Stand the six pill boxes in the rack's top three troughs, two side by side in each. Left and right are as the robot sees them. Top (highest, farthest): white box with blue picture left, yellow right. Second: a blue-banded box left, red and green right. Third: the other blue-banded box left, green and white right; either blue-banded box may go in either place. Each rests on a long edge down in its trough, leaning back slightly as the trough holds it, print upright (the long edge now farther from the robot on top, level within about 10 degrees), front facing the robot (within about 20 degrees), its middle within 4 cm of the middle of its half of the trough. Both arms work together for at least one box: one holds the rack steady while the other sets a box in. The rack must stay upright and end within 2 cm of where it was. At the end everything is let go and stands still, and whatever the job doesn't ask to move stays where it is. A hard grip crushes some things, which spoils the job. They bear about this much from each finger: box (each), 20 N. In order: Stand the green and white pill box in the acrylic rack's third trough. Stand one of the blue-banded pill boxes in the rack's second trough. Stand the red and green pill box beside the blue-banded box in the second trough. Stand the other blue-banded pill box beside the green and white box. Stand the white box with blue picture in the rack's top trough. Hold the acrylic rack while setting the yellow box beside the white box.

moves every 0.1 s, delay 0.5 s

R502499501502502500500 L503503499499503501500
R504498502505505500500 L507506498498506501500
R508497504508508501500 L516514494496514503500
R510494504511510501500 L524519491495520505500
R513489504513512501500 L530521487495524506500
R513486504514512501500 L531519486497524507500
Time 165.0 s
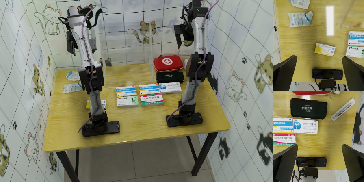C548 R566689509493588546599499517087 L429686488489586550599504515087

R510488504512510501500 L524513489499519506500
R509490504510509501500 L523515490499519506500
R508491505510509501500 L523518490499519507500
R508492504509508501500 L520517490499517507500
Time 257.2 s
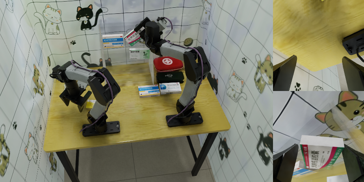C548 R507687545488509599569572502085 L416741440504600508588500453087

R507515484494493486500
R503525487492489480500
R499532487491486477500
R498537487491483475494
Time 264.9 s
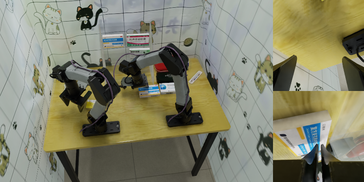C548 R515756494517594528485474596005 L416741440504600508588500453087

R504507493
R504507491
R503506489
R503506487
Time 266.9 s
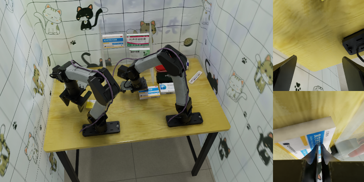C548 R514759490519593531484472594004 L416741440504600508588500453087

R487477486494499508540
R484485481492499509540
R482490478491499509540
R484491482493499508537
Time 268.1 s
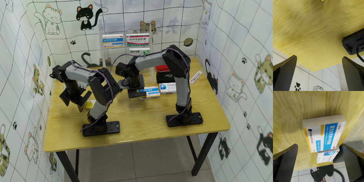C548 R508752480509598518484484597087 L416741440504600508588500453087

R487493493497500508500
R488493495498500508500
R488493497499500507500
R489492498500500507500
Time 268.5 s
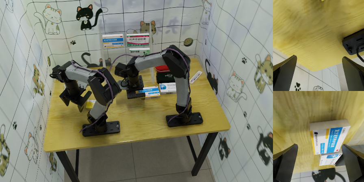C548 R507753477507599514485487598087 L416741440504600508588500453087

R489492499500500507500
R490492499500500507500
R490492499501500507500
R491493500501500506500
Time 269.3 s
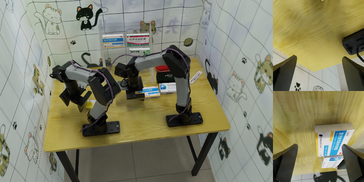C548 R505752475504599510485490598087 L416741440504600508588500453087

hold
hold
hold
R499501503
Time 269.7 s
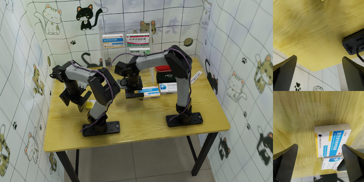C548 R503751475500599511485489598087 L416741440504600508588500453087

R499503506
R499504509
R500505509
R501507509
R502510510
R503512511499499498500
R503513512498498498500
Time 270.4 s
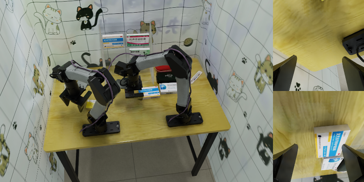C548 R503751475499599511485489598087 L416741440504600508588500453087

R503515511498498497500
R504517511498498496500
R504515508498498496500
R503515508498498497500
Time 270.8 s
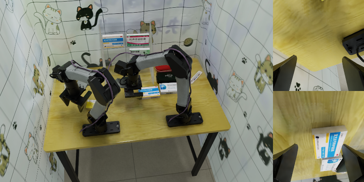C548 R502751476497599512486488598087 L416741440504600508588500453087

R503515509499499497500
R504515507498499497500
R505514506498499496500
R506512504498499496500
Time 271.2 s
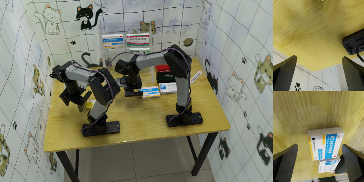C548 R502752479497599512485488598087 L416741440504600508588500453087

R506512504498499496500
R506512503498499496500
R506512503498499496500
R505512504498499496500
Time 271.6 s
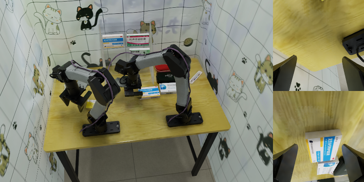C548 R501753480496599512485487598087 L416741440504600508588500453087

R504510504
R502508504
R500507504
R500508504
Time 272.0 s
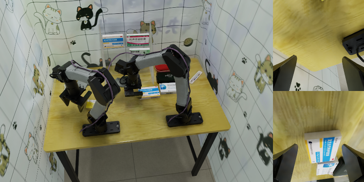C548 R501754481497599512485488598087 L416741440504600508588500453087

R500509505
R500510505
R501509504
R501507502
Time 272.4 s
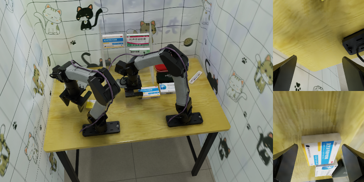C548 R502757482499599511484489598087 L416741440504600508588500453087

R501505501
R502506499498500499500
R503507498496500499500
R503507497495500498500
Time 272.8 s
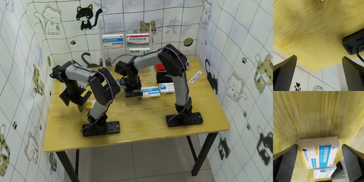C548 R501759484499599511484489598087 L416741440504600508588500453087

R503506496494500499500
R502504496494500498500
R502503496494500498500
R502502496494500498500
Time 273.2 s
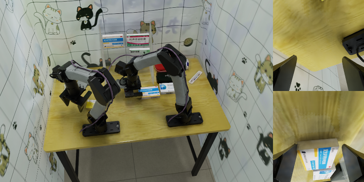C548 R501760484498599510484490598087 L416741440504600508588500453087

R505501494493500497500
R507500494494500497500
R507500494495500497500
R507500494496500496500
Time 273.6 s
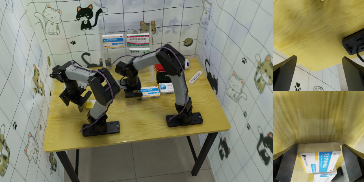C548 R501762484498600506484494598087 L416741440504600508588500453087

R507500494497500496500
R507500494497500496500
R507500495497500497500
R504500496
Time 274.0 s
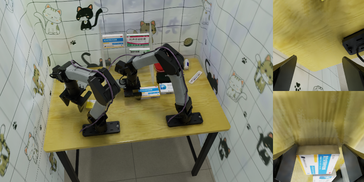C548 R500763484497600503484497599087 L416741440504600508588500453087

R502500498
hold
hold
hold
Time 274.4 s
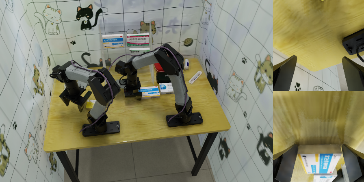C548 R501763483499600501484499599087 L416741440504600508588500453087

hold
hold
R501500502
R503500503
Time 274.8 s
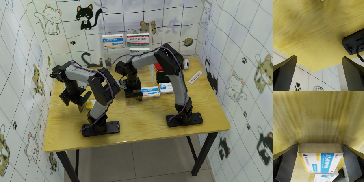C548 R502763483501600499484501599087 L416741440504600508588500453087

R504500503
R506500502
R505500500
R505500499
R504500498
R504500498
R504500498501499500494
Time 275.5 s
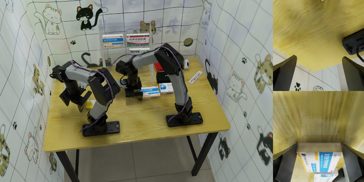C548 R503763484501600499484501599087 L416741440504600508588500453087

R504501498501500500494
R504501498501500500489
R501499499501500501489
R501499500501500501489
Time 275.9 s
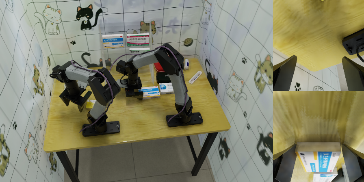C548 R503763484501600499484501599087 L416741440504600508588500453087

R500499500501500501494
R499499501501500501494
R499499501501500501494
R499494501501500501504
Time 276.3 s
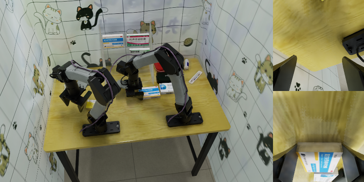C548 R504763483502600499484502599081 L416741440504600508588500453087

R499490501
R498478500
R499466498
R498455496502501501500
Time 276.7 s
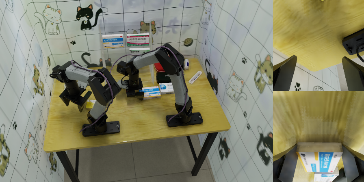C548 R504763483501600499484502599080 L416741440504600508588500453087

R495449495504501502500
R491450499509505505500
R488454503514508507500
R482453513518511509500
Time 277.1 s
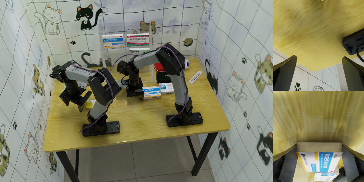C548 R505761483501600499484502599080 L416741440504600508588500453087

R477450523522513511500
R472447532524514513500
R470445534525514514500
R467444536526514515500
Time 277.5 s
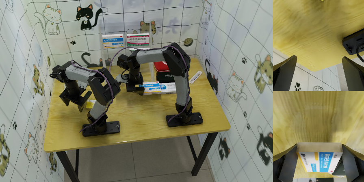C548 R503750482496600503485497599080 L416741440504600508588500453087

R466442537527515516500
R464440538528515517500
R464439539529515518500
R463439539529515518500
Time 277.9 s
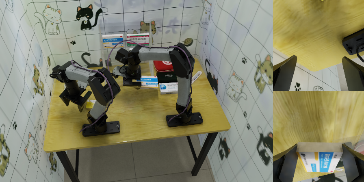C548 R498736488488597523497477597080 L416741440504600508588500453087

R464441539528515518500
R463442539528516518500
R462445540528516518500
R461447539528516518500
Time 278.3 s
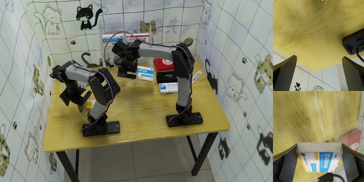C548 R491725496482589542510459591080 L416741440504600508588500453087

R462446539528515518500
R462443538528516519500
R462440538529516520500
R463438536529515520500
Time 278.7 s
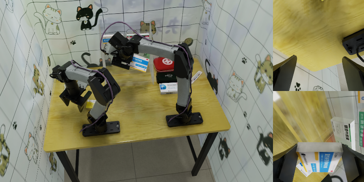C548 R483707506476571566528440575080 L416741440504600508588500453087

R465439535529515519500
R468443531528515519500
R471447528528515519500
R478462520523512516500
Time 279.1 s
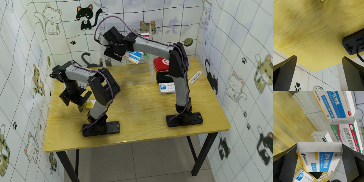C548 R474695516477552583545430556080 L416741440504600508588500453087

R483473514518510514500
R487480509514508512500
R489490506510506510500
R490499504507504507500
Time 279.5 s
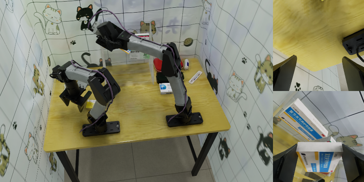C548 R466683526482528594559426533081 L416741440504600508588500453087

R490507503504503505500
R490508502503502504500
R491505502503502504500
R491503501503502504500
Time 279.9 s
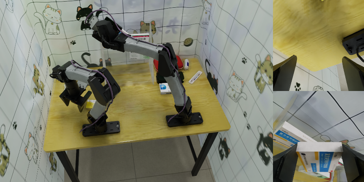C548 R463677529486515598566428520081 L416741440504600508588500453087

R491503501503502503500
R491502501503502504500
R492502501503502503500
R492503501502502503500
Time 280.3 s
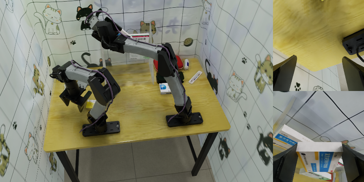C548 R463678530487512598568429518081 L416741440504600508588500453087

R494501499
R496498499
R499494499
R500492500
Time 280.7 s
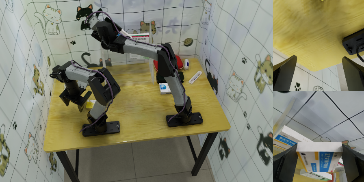C548 R463678530488511599569429517081 L416741440504600508588500453087

R501493500
R500494500
R500495500
R501497500
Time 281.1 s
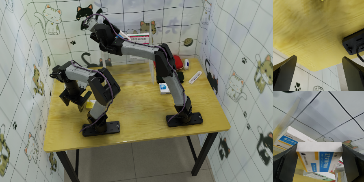C548 R461681530489510599569430515081 L416741440504600508588500453087

hold
hold
hold
R500503501
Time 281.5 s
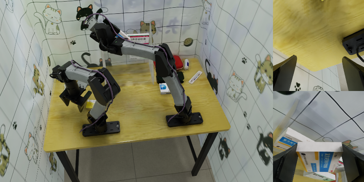C548 R461679530489510599570430515081 L416741440504600508588500453087

R500506502
R500508502
R500511503
R500514504
R500517504498499499500
R500519503
R500519502
R500519502
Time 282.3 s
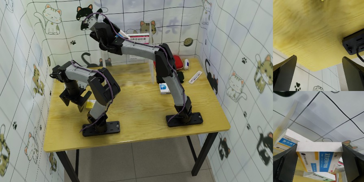C548 R461679530489509599571431514081 L416741440504600508588500453087

R500517502
R500515501
R500514501
R500513500
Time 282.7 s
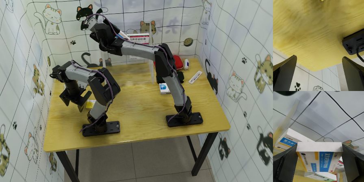C548 R460681530489509599571431514081 L416741440504600508588500453087

R500512500
R500511500
R501512501
R501512501
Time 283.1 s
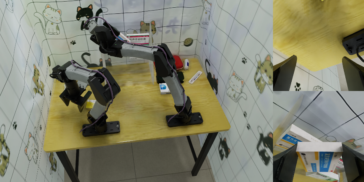C548 R460684530489510599569430515081 L416741440504600508588500453087

R502512501
R501512500
R502512500
R502510500
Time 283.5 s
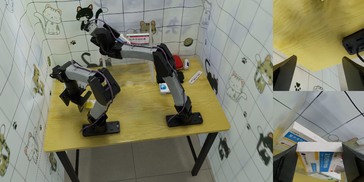C548 R460687530489510599569430515081 L416741440504600508588500453087

R503510501
R504507500
R506507500
R507506500
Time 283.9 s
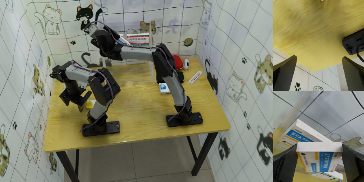C548 R460690530489511599569429515081 L416741440504600508588500453087

R509502500
R511497500501499503500
R511493500501499504500
R514489501501499504500
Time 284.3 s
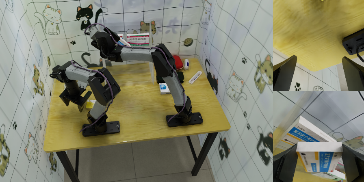C548 R461693530489511599569429515081 L416741440504600508588500453087

R516486501501499504500
R516486502501499504500
R514487502501499504500
R511488502501499503500
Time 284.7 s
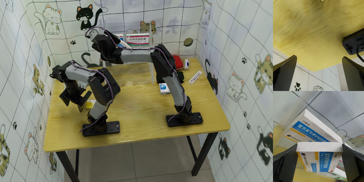C548 R461697530489512599568428516081 L416741440504600508588500453087

R507490502501499503500
R504491501501499503500
R503492501501499503500
R500493501
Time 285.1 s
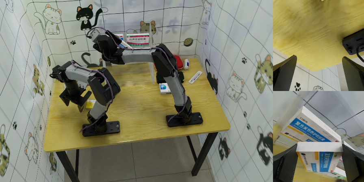C548 R463697530489512599568428516081 L416741440504600508588500453087

R497493500
R496494500
R494495501
R493498502
R492502501
R490507500
R489509499
R489509499
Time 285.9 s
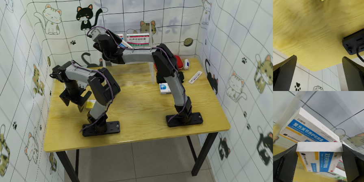C548 R463695530489511599569430515081 L416741440504600508588500453087

R492508499
R495507499
R497507500
R498509500
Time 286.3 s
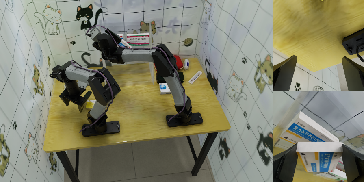C548 R461695530489510599570430515081 L416741440504600508588500453087

R499512499
R501516499
R502518499
R502518499
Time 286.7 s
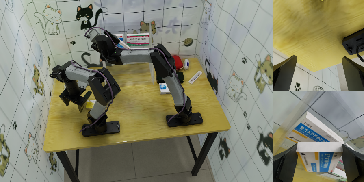C548 R460697530488510599569430516081 L416741440504600508588500453087

R502514499
R501512499
R501512499
R502513499
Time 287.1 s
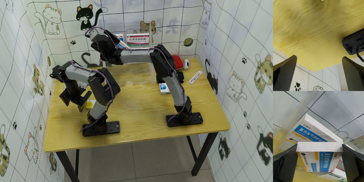C548 R460696530488509599571431515081 L416741440504600508588500453087

R501511499
R501507500
R500502500
hold
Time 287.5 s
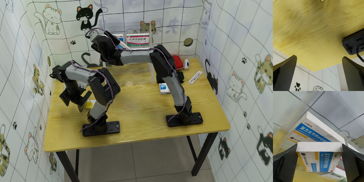C548 R460698530488509599571431515081 L416741440504600508588500453087

hold
R500502500
hold
hold
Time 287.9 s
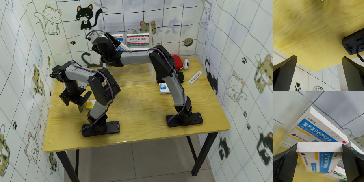C548 R460700530488510599570431516081 L416741440504600508588500453087

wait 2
R499501500500500500514
R499501500500500500507
R499502500500500500506
R499503499
R499503499
R499504498
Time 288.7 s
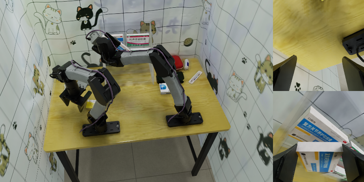C548 R460700530488510599570431516081 L416741440504600508588500453087

R498503492
R497502487
R495500478
R495496472
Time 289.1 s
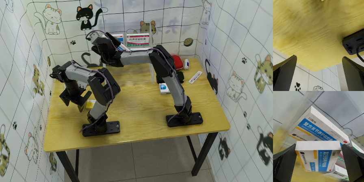C548 R460700530488510599571431515087 L416741440504600508588500453087

R498493470499500500500
R502489472
R516491477494500495500
R529493482489498491500
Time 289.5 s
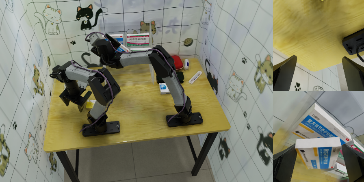C548 R459702527488510599570430516087 L416741440504600508588500453087

R543497486486497489500
R549499488485495490500
R547504489485494490500
R547511491484494490494
